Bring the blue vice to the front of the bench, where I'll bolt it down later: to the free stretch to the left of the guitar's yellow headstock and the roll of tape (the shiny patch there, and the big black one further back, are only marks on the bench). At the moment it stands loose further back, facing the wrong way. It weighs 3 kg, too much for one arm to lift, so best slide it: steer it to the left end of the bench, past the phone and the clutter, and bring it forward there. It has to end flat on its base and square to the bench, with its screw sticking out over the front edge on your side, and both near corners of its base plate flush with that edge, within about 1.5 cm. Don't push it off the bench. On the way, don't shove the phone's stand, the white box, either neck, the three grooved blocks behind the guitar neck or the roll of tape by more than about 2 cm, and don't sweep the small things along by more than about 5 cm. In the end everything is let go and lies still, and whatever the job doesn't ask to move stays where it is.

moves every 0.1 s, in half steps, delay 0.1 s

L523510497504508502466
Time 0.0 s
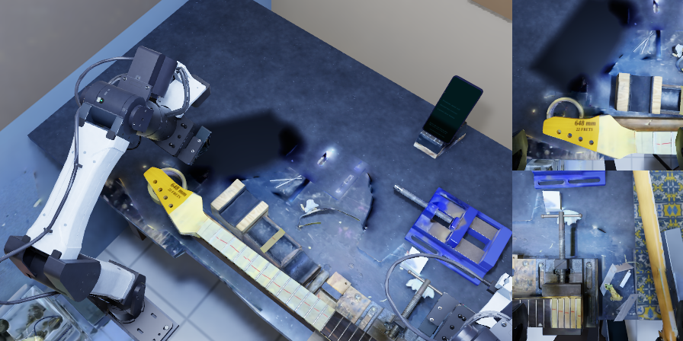C561 R584714298526590536578502438098 L469711389529587539579501439098

L549520494510516503466
L569530491514524504482
L576528493518524504500
L571518500521522501500
L572516504523522500500
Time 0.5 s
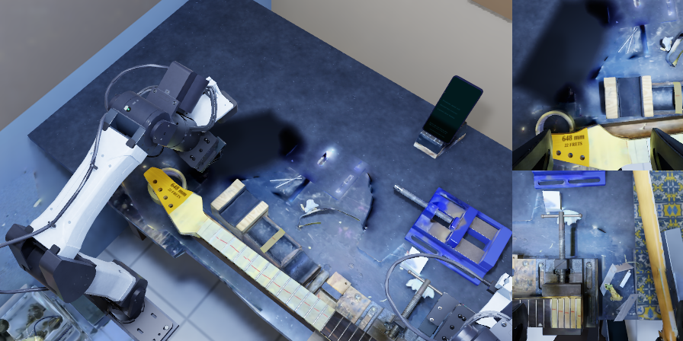C561 R584714298526590536578502438098 L481717386532587537569506427065

L575518505524522501500
L572518504522522503500
L575522505522524503500
L579528509521524504500
L577532508521524504500
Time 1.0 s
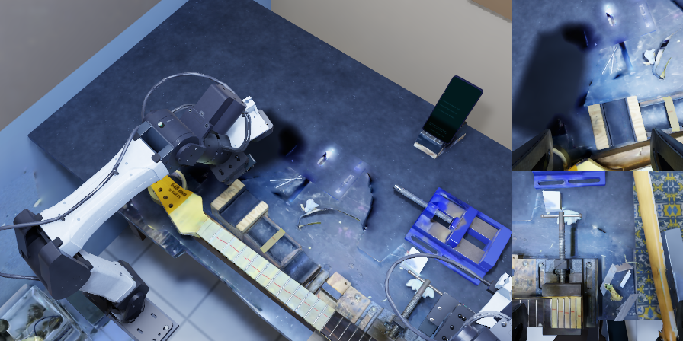C561 R584714298526590536578502438098 L496722384538583541555515418065

L582532507521526504500
L582530507524528504500
L579528506522526503500
L581530505522528505500
L583532506522528505500
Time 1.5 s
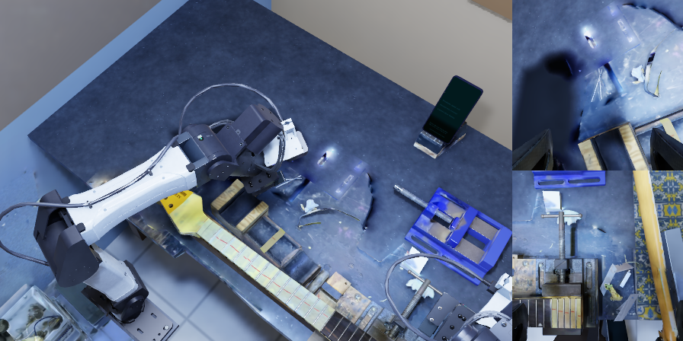C561 R584714298526590536578502438098 L511730383542580542539526411065

L581530505521528504500
L582532504521528504500
L582534504522530503500
L581532502521528504500
L582534504521530504500
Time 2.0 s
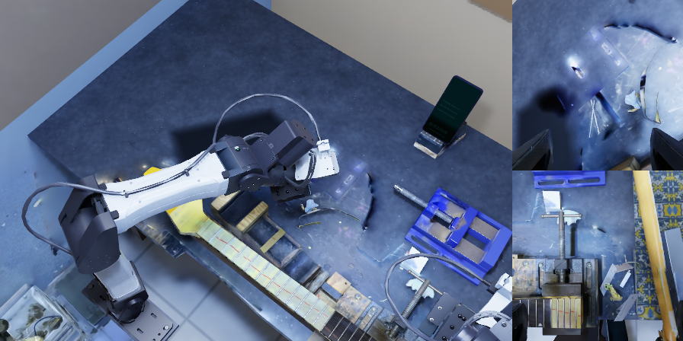C561 R584714298526590536578502438098 L527737382547578542521536409065

L584534503521530504500
L582528504522530503500
L588522505523530500500
L593516505524532499500
L593512508523530497500
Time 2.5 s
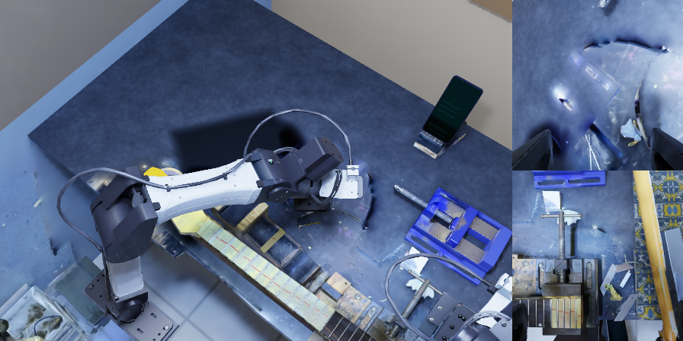C561 R584714298526590536578502438098 L541748381550577539501545411065

L592516507523532497500
L592520507522532498500
L589520506522532498500
L592524504520534500500
L591528502520534500500
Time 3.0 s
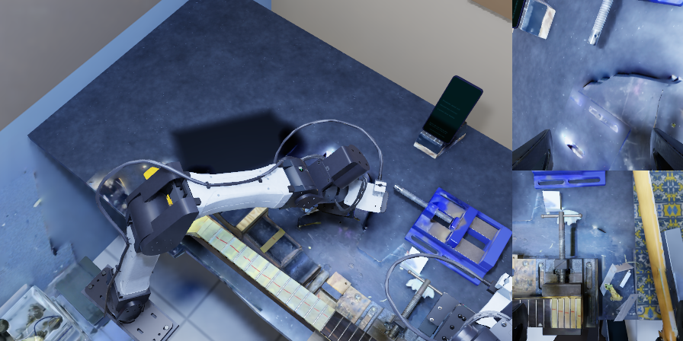C561 R584714298526590536578502438098 L556756383555574539484555418065

L588528502520534500500
L585532502518534501500
L580530501517534499500
L572526501514530499500
L561522500513526500500
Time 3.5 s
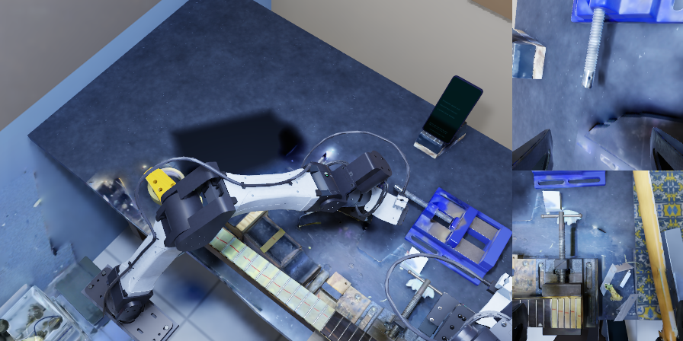C561 R584714298526590536578502438098 L570765384559572536468562428065

L544510498509520498500
L538508496508518497500
L533508497506516498500
L537512499506516498500
L534514498504514499500
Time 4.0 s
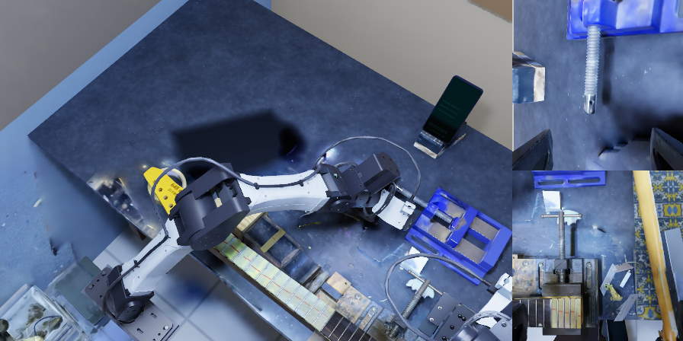C561 R584714298526590536578502438098 L576768385562571534460565435065

L529516498504512499500
L527512499503512498500
L527510499503512498500
L527510499503510498500
L523506497500508497500
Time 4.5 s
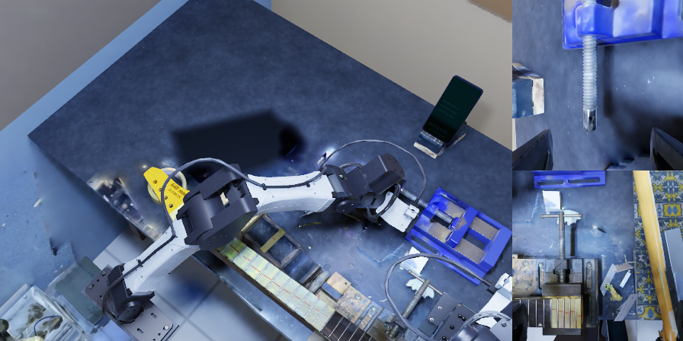C561 R584714298526590536578502438098 L579771386563571532456567439065

L518504496500506497500
L515502496499506498500
L513502497
L513502497
L510506497
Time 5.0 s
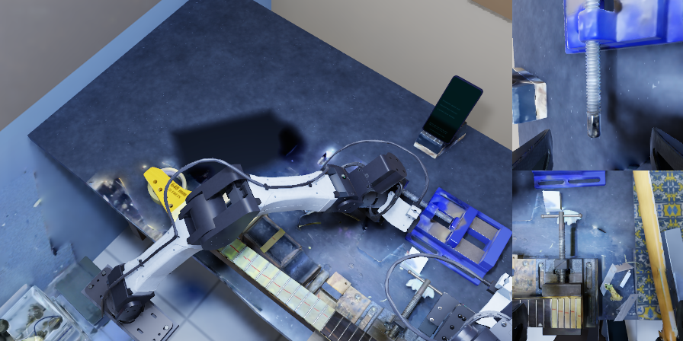C561 R584714298526590536578502438098 L581771386564570532456567441065

L506508495
L505506496
hold
hold
hold
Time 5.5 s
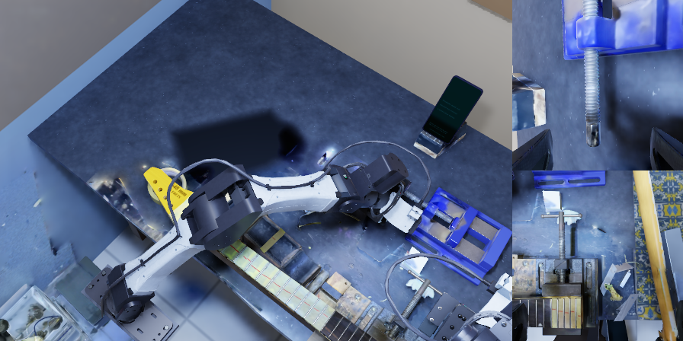C561 R584714298526590536578502438098 L582771386565570530455567441065

hold
hold
L511510504500500500469
L525520509500500500469
L536530513500500500484
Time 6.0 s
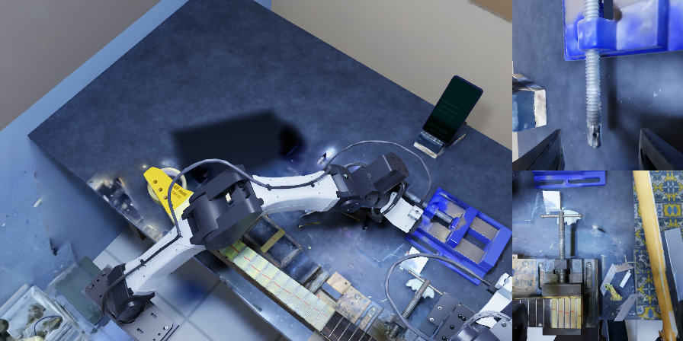C561 R584714298526590536578502438098 L583772386565570530455567441043

L533538512
L526536510
L519528508
L514514504
L509510505
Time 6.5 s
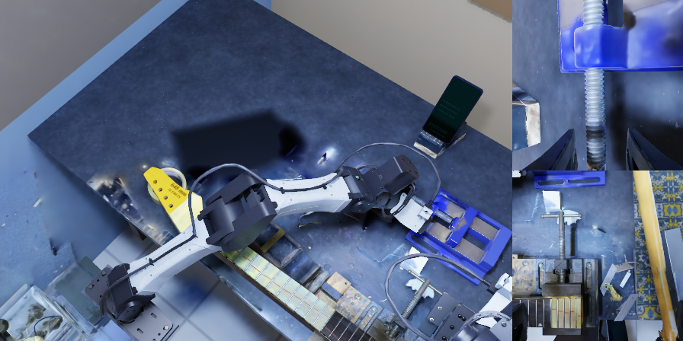C561 R584714298526590536578502438098 L589778388565570530455567441035

L508510507
L509514508
L509520505
L508522507
L505518503
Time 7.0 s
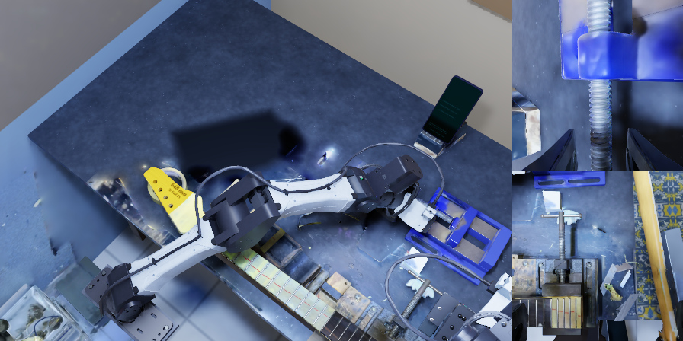C561 R584714298526590536578502438098 L592780389565570530455567441035

L502512503
L500504503
hold
hold
L501498504500500500466
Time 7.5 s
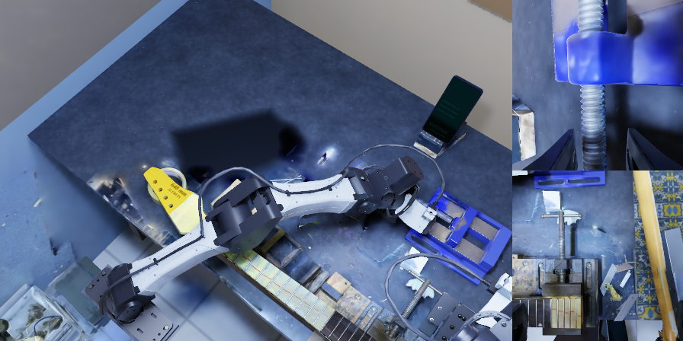C561 R584714298526590536578502438098 L593781389565570529454567441035

L502494506500500500466
L498496504500500500486
L497496502500500500488
L496496501500500500488
L494494502500500500488
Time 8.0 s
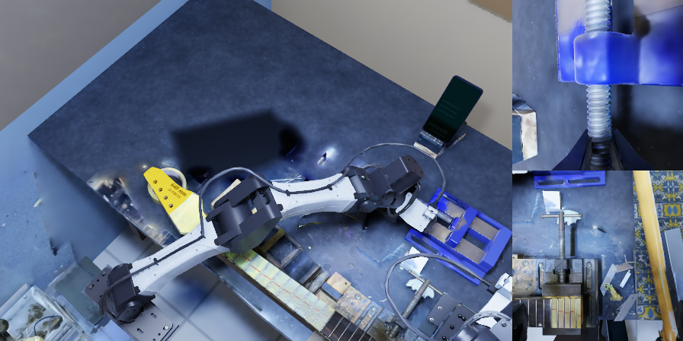C561 R584714298526590536578502438098 L593781390565570529455567441013

L493494501
L493492501
L507468505504500492490
L519446511506500485490
L519446511507500487490
L519446511507500487490
L519446511507500487490
L519446511506500485490
L519448511508500484490
L519448511508500484490
L519450511507500487490
L519450511507500487490
L501468527508494494490
L483484544508490501490
L467500559509486508490
L452516571510482515490
L454512580508486514490
L454510587510490513490
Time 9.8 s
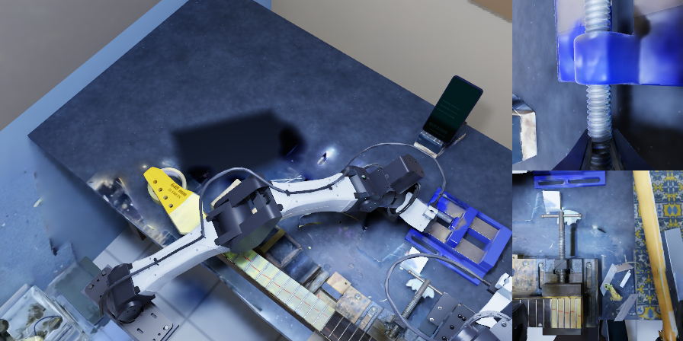C561 R584714298526590536578502438098 L593781390565571529454566441013

L448510602510496513490
L444510613510498513490
L435512620510496513490
L425512625509496511490
L414512627509490511490
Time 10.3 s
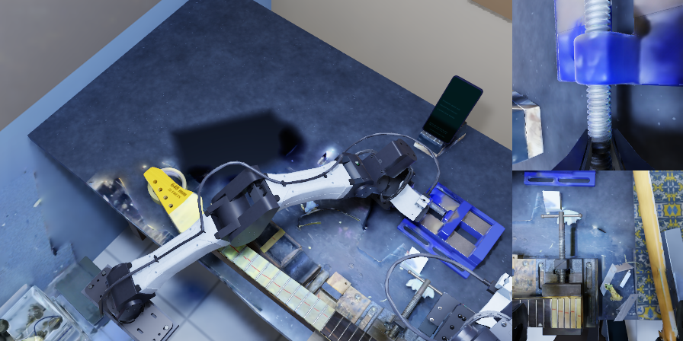C561 R584714298526590536578502438098 L591781397567571523449566445013

L404512627507488512490
L394512624507482512490
L404512604506480513490
L392512603504476515490
L382512606504474515490
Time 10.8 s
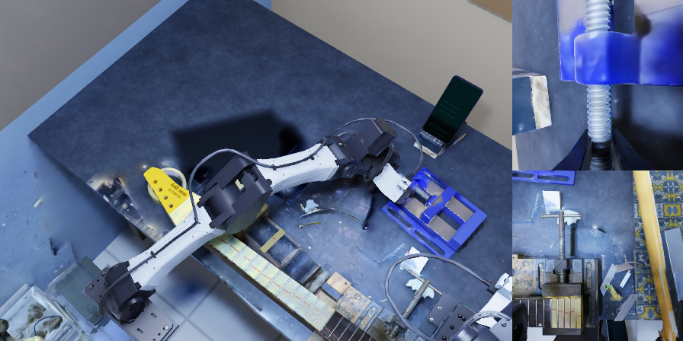C561 R584714298526590536578502438098 L585781407569569521447568449013

L392512595502474516490
L383512600502472516490
L375510606502470516490
L387510592502470516490
L379510598500470516490
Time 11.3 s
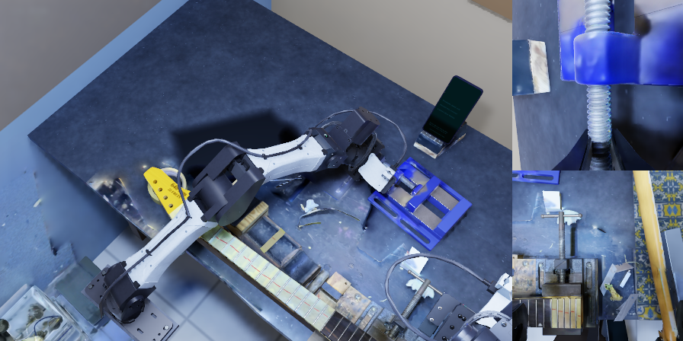C561 R584714298526590536578502438098 L577781414569568522448569449013

L372510603501470514490
L385508590501472514490
L378508594501470514490
L372508596501470514490
L363506598501470514490
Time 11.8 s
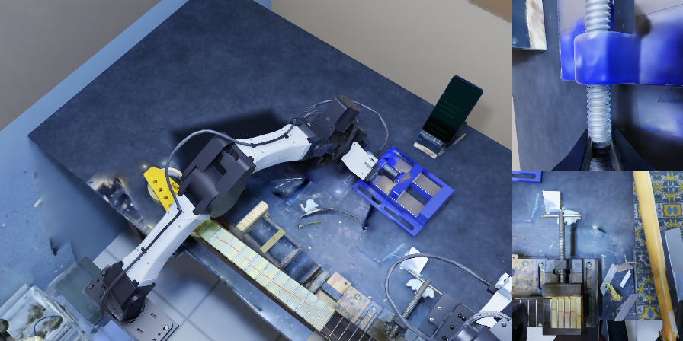C561 R584714298526590536578502438098 L568781422569569524450569448013

L380506587501472514490
L377506589501470514490
L371506592501470514490
L364504589500470513490
L378504578500472513490
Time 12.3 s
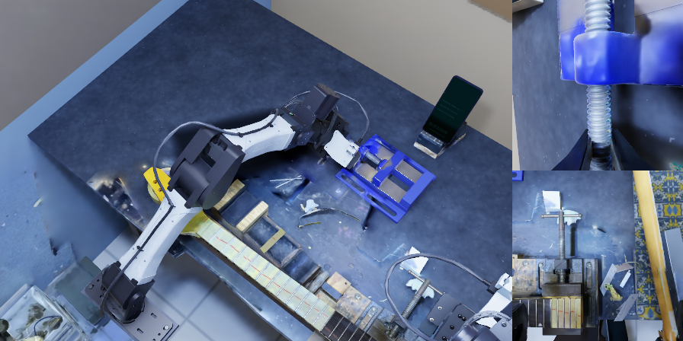C561 R584714298526590536578502438098 L558781430568569526451569446013

L374502582500472513490
L370502584500472513490
L365502584500472513490
L356500586500472513490
L373500572500472513490
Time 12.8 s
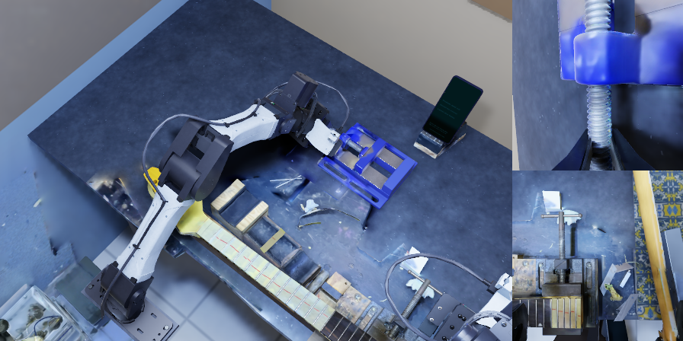C561 R584714298526590536578502438098 L547781438567569528452569445013

L371500572500472513490
L369498573500474513490
L365498571500474513490
L359498573499474511490
L353496575499474511490
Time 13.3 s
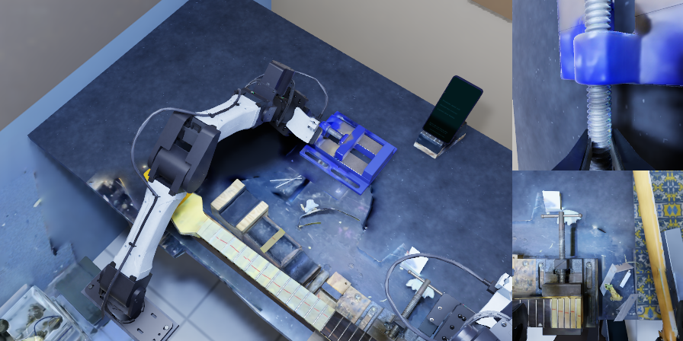C561 R584714298526590536578502438098 L535781446566569531454569444013

L350496575500474510490
L349496573500474510490
L351494569500474510490
L356494566499474511490
L359494563499476511490
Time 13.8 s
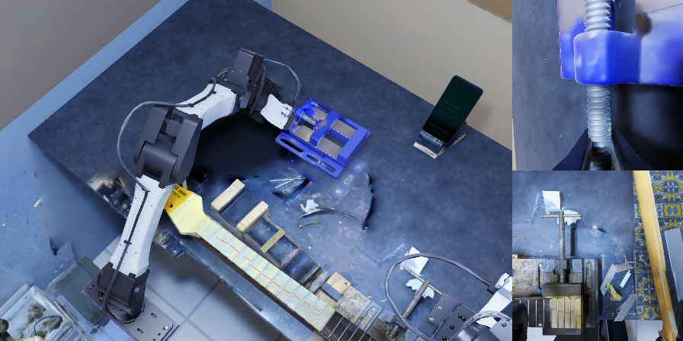C561 R584714298526590536578502438098 L519781456564569534457569442013

L362494561500478510490
L363492559500478510490
L363492559502478509490
L365490561502478509490
L367490561503480508490
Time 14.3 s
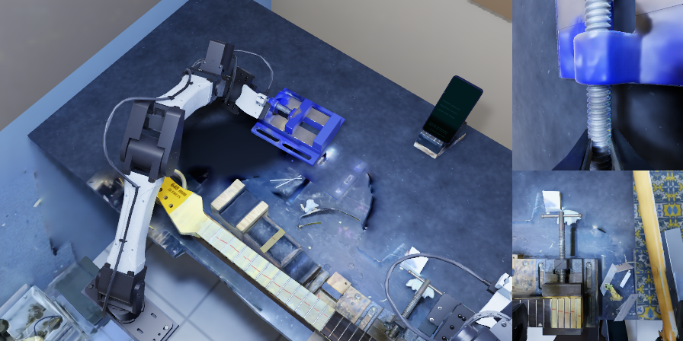C561 R584714298526590536578502438098 L503781463561571537459567438013

L369490560504480505490
L372490560507480505490
L372490558505482503490
L375490555505482503490
L374490553505482503490
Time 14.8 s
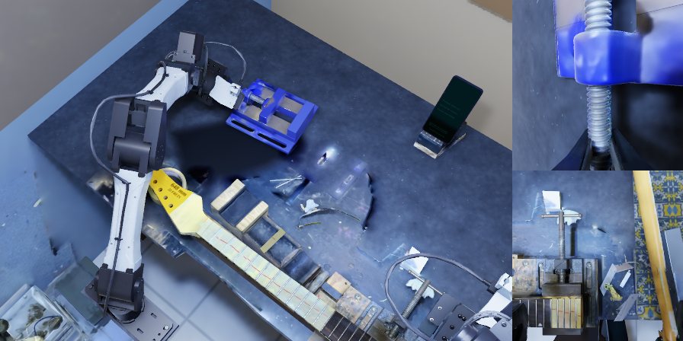C561 R584714298526590536578502438098 L486781470557572540462566435013

L373490549505480503490
L369488544505478503490
L367488541505478503490
L366490540504478502490
L364490538504476502490
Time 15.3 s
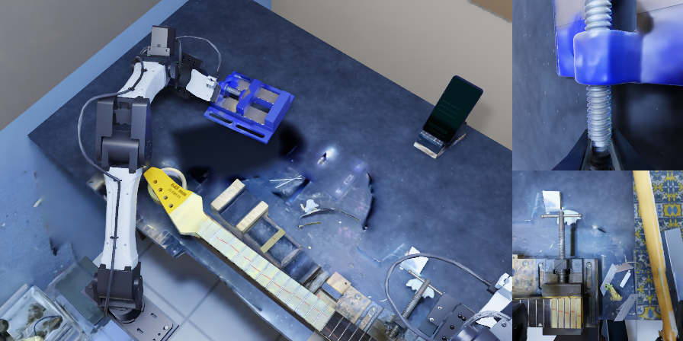C561 R584714298526590536578502438098 L470781475554572544466566433013

L362490532504476502490
L363490527504474502490
L364490521504474502490
L363490517503472500490
L362490509501470502490
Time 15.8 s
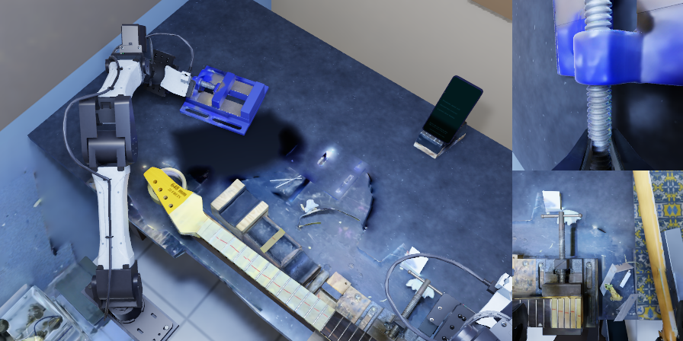C561 R584714298526590536578502438098 L452781479549572549471566431013

L360490503501468502490
L359492496500464500490
L359492486500462500490
L358494472497458500490
L354494460494454499490
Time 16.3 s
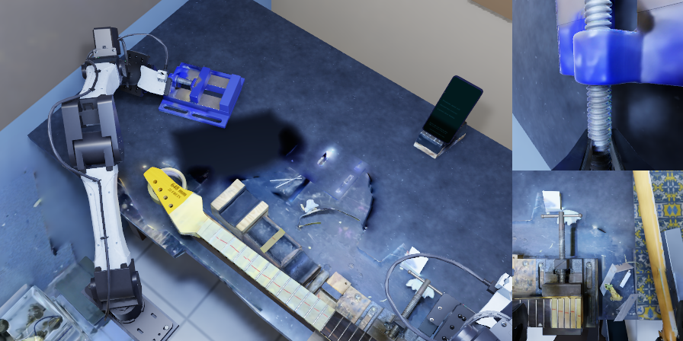C561 R584714298526590536578502438098 L436781480545570556479569430013

L355494452493452501490
L358496446492450499490
L386496455492458499490
L402494460492462499490
L416496462492464499490
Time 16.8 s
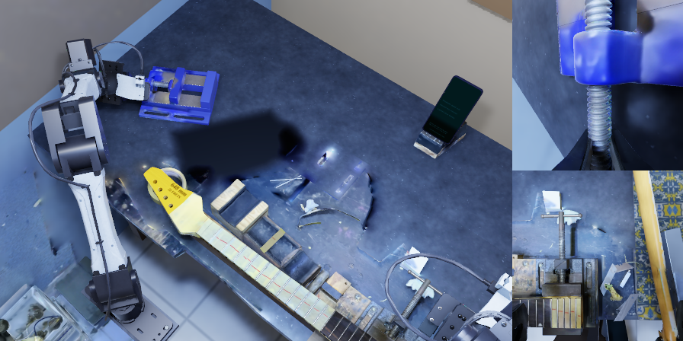C561 R584714298526590536578502438098 L421781474535570562490569428013

L446494467492474496490
L465496472492480493490
L477494475491486492490
L483496475491486492490
L489496476493488491490
L493496475491490489490
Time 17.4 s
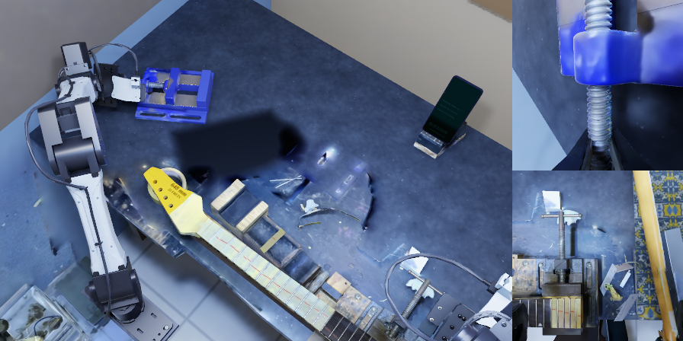C561 R584714298526590536578502438098 L419781473533570564493569428013

L500496474491492489490
L506496475490492487490
L510496474492494486490
L510496474492494486490
L509496475492494486490
L509496475489494486490
